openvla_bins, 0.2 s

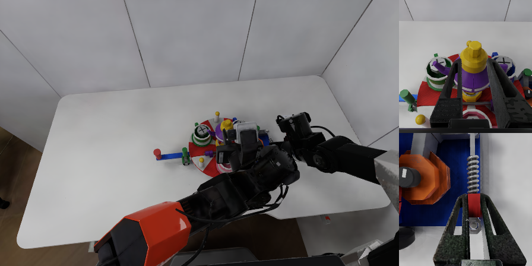R 258 47 684, -7 -1 100, 99 -10 7, 9. L 84 3 535, -15 -69 71, 99 -12 9, 23. Camera 688, 0 -51 -86

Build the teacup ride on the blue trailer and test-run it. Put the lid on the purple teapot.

128 128 128 128 128 128 0 128 128 128 128 128 128 62
